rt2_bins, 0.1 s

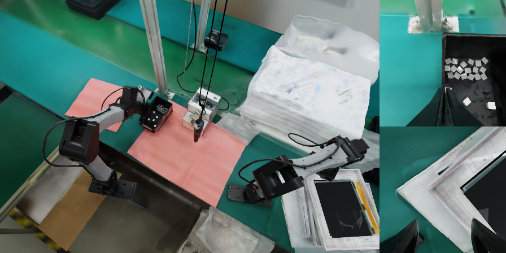R 85 -544 160, -1 -18 -98, -55 -82 15, 58. L 405 195 75, 58 -34 -74, -46 -89 4, 5. Camera -160 -35 974, 46 1 -89, 6 -100 2

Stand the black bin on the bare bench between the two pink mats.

0 128 128 128 128 128 128 103 128 128 128 128 128 128 203
